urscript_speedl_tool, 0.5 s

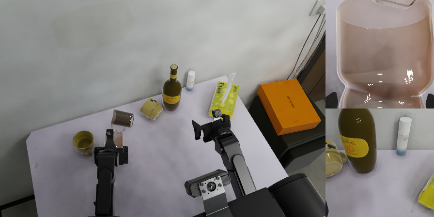R 193 1030 616, -36 36 86, 93 2 37, 99. L -176 1152 524, -2 82 57, 100 0 3, 83. Camera 1188, 2 84 54, 100 -2 0

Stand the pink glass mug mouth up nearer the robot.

speedl(in_tool([0.000, 0.000, 0.000, 0.00, 0.00, 0.00]), a=5) # right
rq_move(2) # right
speedl(in_tool([0.002, 0.002, -0.047, 0.00, -0.04, 0.00]), a=5) # left
rq_move(39) # left
